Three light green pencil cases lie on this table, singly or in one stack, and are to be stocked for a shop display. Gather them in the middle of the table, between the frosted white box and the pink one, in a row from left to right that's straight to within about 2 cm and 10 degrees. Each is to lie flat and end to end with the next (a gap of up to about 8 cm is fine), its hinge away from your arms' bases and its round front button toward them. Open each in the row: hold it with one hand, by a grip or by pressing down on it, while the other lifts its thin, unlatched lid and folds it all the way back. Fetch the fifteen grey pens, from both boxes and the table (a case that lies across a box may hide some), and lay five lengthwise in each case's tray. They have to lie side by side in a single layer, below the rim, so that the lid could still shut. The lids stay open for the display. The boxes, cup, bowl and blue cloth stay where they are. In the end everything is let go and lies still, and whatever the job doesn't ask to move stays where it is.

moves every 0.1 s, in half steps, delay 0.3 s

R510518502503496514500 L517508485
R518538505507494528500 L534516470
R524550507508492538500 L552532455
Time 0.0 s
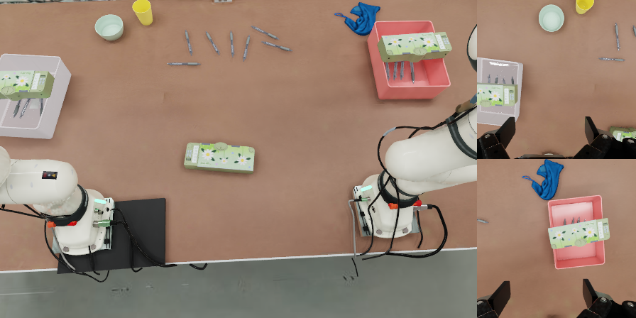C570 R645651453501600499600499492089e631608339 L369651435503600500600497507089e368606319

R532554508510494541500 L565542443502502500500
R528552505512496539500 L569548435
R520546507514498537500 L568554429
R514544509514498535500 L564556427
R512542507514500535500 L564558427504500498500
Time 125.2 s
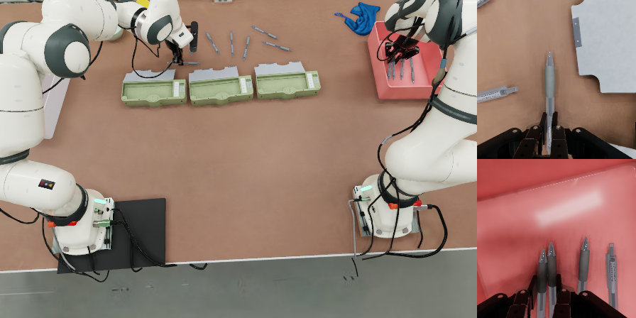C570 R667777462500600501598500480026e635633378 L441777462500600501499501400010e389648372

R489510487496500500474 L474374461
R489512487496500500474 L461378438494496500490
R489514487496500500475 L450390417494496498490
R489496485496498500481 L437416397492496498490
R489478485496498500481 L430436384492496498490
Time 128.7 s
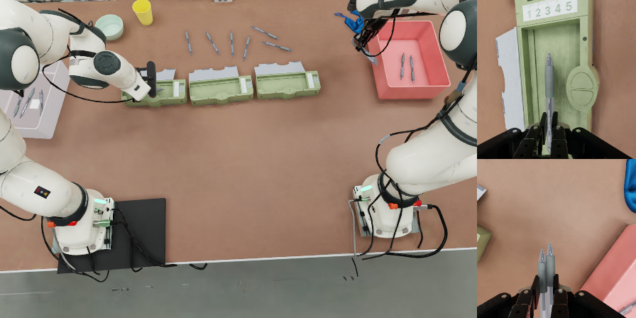C570 R618745453497600498580503559020e625614354 L407767422498593536502536407010e381617343

R446478459504468492490 L500484502502496496490
R444478461504466492490 L500484502502496496490
R436480459504464494490 L500484502504496498490
R452480464504470494490 L500484502504496498490
R450482463506470494490 L500484500
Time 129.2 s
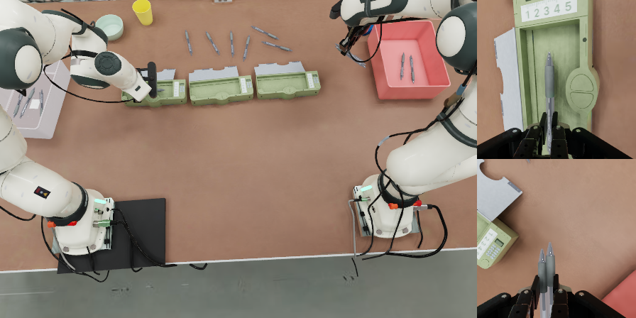C570 R603746449497600498568504573020e622613352 L407768422498593536502536407010e382617344

R448482463506468494490 L502486500
R438482463506464494490 L500488498
R454482466504470492490 L498490498
R450484467506468492490 L496494496
R447486469506466492490 L496498494
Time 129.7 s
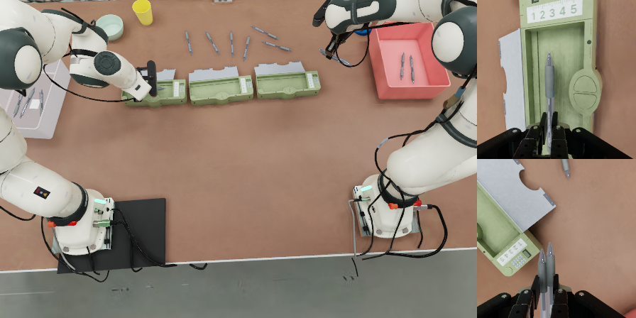C570 R589746445497600497556504583020e619613352 L407767423499593537504537407010e382617343

R439488471506464494490 L496502492
R453488476504470494490 L496502492
R449490479510468494490 L496502492
R445492483518466493490 L496500496
R449494485520468493490
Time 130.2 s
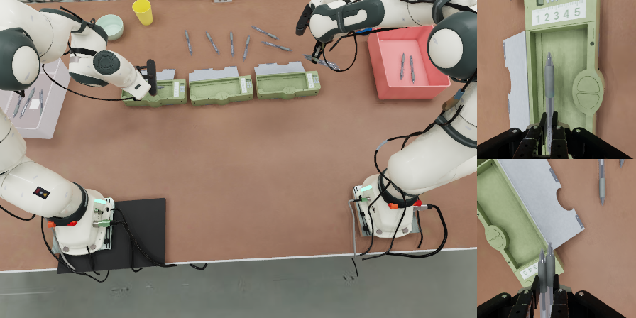C570 R573746440497600498538503592020e616613350 L408766423499593538504538407010e381616342

R441498479528468493490
R435500477536468494490
R459498480530476493490
R453502472532478494490
R449502473536476494490
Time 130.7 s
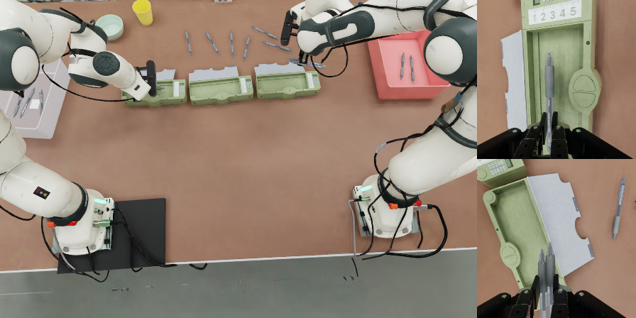C570 R560746438498600508521493597020e613613349 L407766422499593537504537407010e381616342

R465498480530482493490
R461516478532478494490
R461530484534476492490
R473528489528482493490
R481542487524488497490
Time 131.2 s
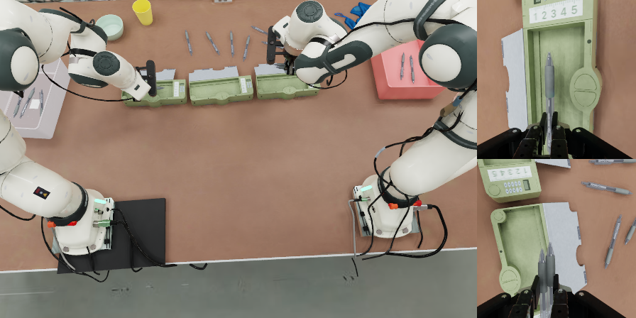C570 R548749435498596527505474596020e609613348 L407766423498593538504538407010e381616342

R490542494522492499490
R496540502522494499490
R496536506520496499490
R494528508518498499490
R492514510514498501490
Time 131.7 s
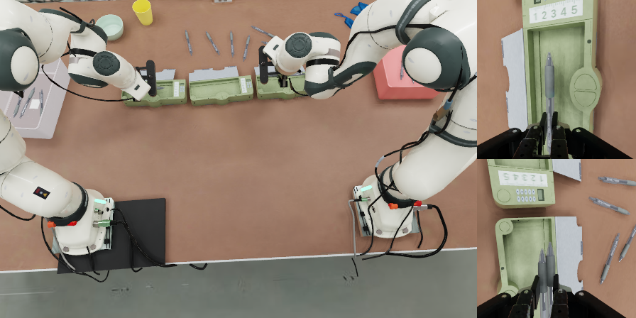C570 R543758432497590543495457590020e603617350 L407766423498593538504538407010e381616342

R493508512510498500490
R497502512508498500490
R501502512506498502490
R504504510
R504508508
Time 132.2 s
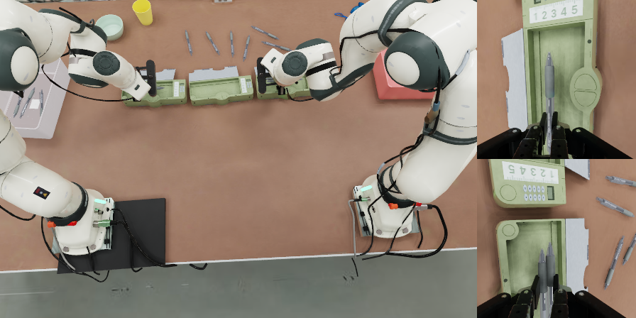C570 R541764432498588547494453588020e597620352 L407766423498593538504538407010e381616342

R504506508
R502500506
R502494508
R502488508
R502486508
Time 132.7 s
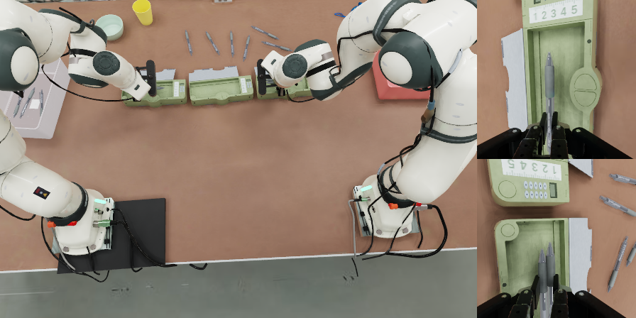C570 R542767432497588547494452588020e596621354 L407766423498593538504538407010e381616342

R502486506
R502488504
R502490502
R502490500
R502492498
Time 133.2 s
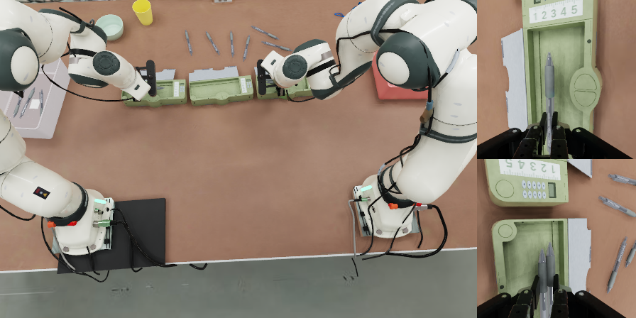C570 R541767433497587549494451587020e595622354 L407766423498593538504538407010e381616342

R502492498
R502492498
R502492498
R502492498
R504494496
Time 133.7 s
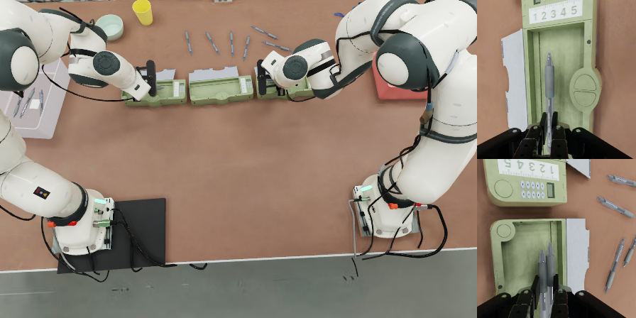C570 R541767433496587549493450587020e595622354 L407766423498593538504538407010e381616342

R504498496
R506500494
R506502494
R506502494
R504502496
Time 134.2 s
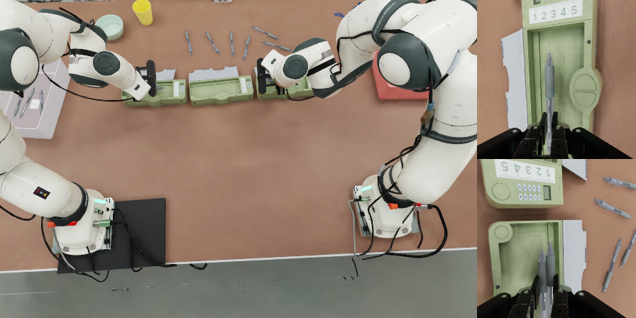C570 R541766434496587550494450586020e595621353 L407766423498593538504538407010e381616342

R504500498
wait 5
R502508498 L498510498
R502516494 L498518496498498500490
R502520498500500498516 L498518496
R500520504500502500516 L498516498
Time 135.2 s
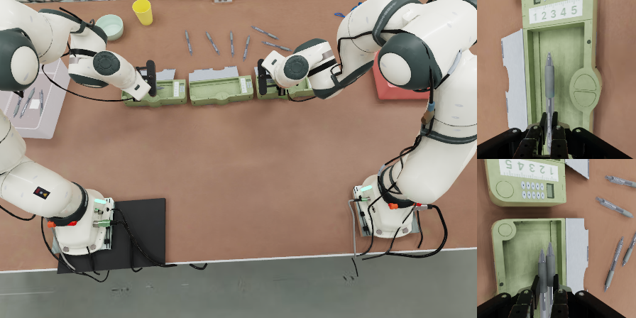C570 R542766433496587550493450587020e596621353 L407766423498593537504538407010e381616342

R497518512500502500516 L500516504500498498514
R495518518500502500508 L502516508500498498512
R493518524 L501514514502498498512
R490520532 L503512520
R488520537 L503512528
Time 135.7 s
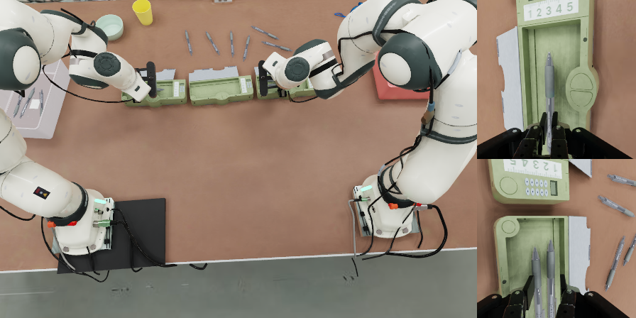C570 R543766432496587550493450586035e596621353 L407767422498593536504536407020e381617343

R486522541 L502512534
R486524535 L502512538
R485528527 L502510538
R485514515 L504510532
R484498507 L507510524
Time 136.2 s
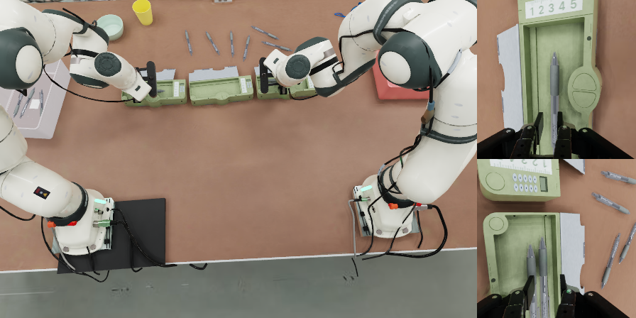C570 R543765435496586551494449586035e596621354 L406768423497593537505537407022e382617344

R484476503 L509494514
R486454497 L510478508
R514442503492508492500 L508456502
R546440504489518483500 L502436494
R576454506481528481500 L504428500500494506500
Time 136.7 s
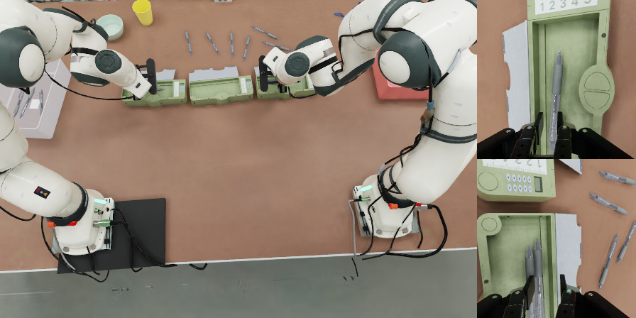C570 R542763437496586551494449586035e597620353 L406768426497593537506537407022e381617344

R588468506475532485500 L508424508499488514500
R574484504476526491500 L511438511501488514500
R574494506470526497500 L527458525498478506500
R574500506464528500500 L534476542496466496500
R574500508458530506538 L537490558491460486508
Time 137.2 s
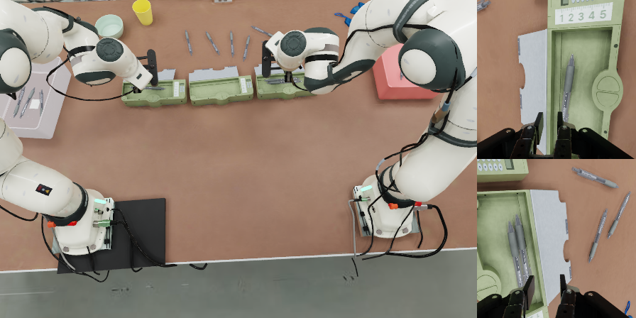C570 R552754440511589544502455590035e603616350 L407760428493593536508536407022e379614340

R569494513455530510538 L543500570487460479508
R557492519453528512537 L541510572483464471507
R547492520451526516524 L539518572482466467500
R547494524463526514511 L533520570483470469500
R551500531475528513500 L531518566485472473500
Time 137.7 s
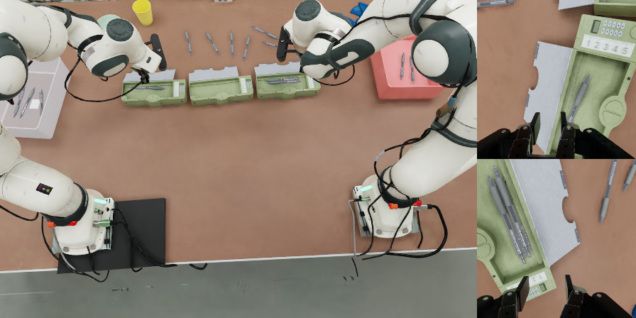C570 R572753441518597517523479595061e610615351 L414754433493596526533527410030e380614339

R549508530485528511500 L531516560487476477500
R551514527492530510500 L535514560493474484500
R557512529496530510500 L539512562496470490500
R563508531498534508500 L539512564498468492500
R545508524498528508500 L537512554498472496500
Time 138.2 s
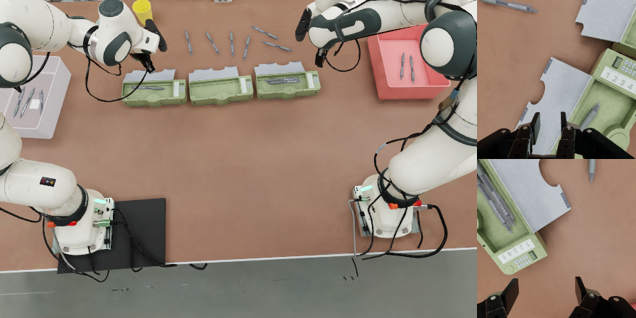C570 R586749444516599501539493592073e615615353 L417756440505599516551511415030e378618346

R547504524500530508500 L535512554498470496500
R549502524502532506500 L535514556498466496500
R561498525502536506500 L533514562498464496500
R545498522502530506500 L527512557500470498500
R551496523502530508500 L527514559500470498500
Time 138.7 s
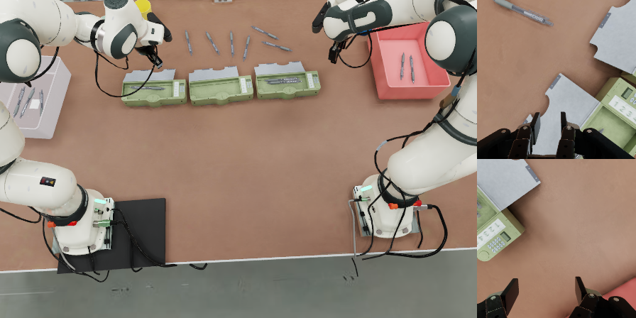C570 R600749448515599498554493584073e618615354 L422757446507599515565507424030e379621351

R553496523504532508500 L529514560500466496500
R563496525504534508500 L531514564500464496500
R549498522504528506500 L527514555500470498500
R553498525504530506500 L527514557500470498500
R555498527506532506500 L529514560500466498500
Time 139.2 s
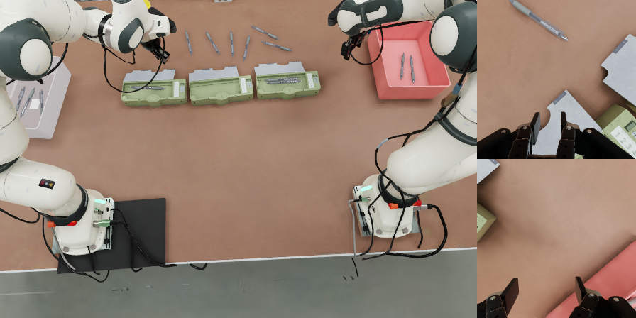C570 R615748450516599497568491573073e621614355 L426758452508599515577503437030e382625355

R563498529506536508500 L531514564500464498500
R549500528506530508500 L527514557500470498500
R555500529506530508500 L527514559500470498500
R557502531506532506500 L527516559500466498500
R566502533508534506500 L529516563500462498500
